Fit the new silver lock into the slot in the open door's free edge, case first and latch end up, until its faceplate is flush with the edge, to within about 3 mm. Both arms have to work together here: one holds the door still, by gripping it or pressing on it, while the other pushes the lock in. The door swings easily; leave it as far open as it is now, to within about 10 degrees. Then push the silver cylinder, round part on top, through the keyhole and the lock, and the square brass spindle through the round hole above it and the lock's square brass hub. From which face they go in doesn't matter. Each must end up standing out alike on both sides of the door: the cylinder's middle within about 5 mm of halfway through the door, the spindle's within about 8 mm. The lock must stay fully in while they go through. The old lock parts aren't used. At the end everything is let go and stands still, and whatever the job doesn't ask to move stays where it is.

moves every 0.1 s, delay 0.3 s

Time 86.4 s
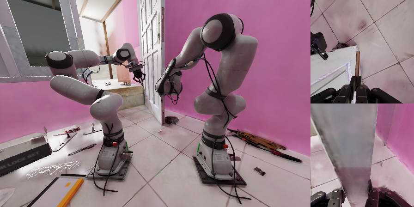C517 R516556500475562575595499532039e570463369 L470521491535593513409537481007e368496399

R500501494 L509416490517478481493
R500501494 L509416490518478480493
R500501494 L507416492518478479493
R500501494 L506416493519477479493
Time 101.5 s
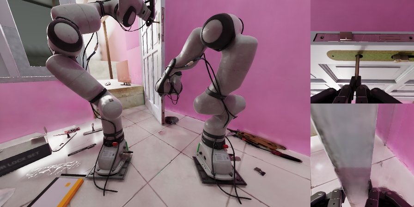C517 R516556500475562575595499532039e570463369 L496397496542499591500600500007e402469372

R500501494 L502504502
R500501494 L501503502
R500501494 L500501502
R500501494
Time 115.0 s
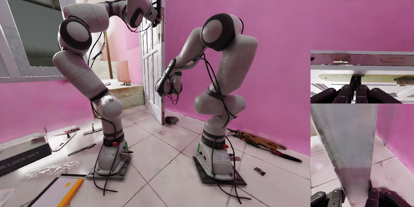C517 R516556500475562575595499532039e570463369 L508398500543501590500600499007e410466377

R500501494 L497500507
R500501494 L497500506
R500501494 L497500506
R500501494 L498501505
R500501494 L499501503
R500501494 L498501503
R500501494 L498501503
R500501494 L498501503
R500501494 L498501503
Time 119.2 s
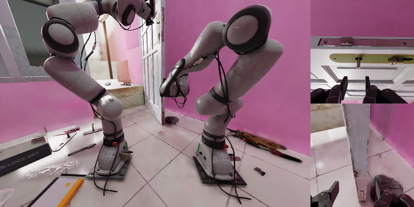C517 R521557482475562574595500532070e578468348 L497398491542500591500600500036e400470370

hold
hold
hold
hold
hold
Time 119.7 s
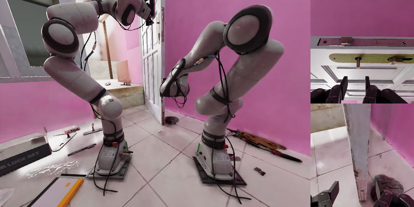C517 R521557482475562575595500532070e578468347 L497398491542500591500600500036e400470370

hold
hold
hold
hold
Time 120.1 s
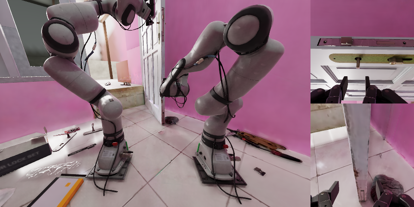C517 R521557482475562575595500532070e578468347 L497398491543500591500600499036e400470370

hold
hold
hold
hold
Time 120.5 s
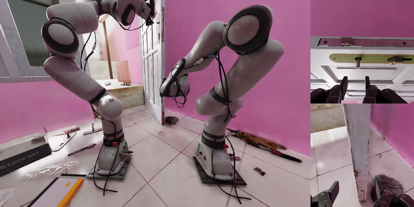C517 R521557482475562575595500532070e578468347 L497398491543500590500600499036e400470370

done
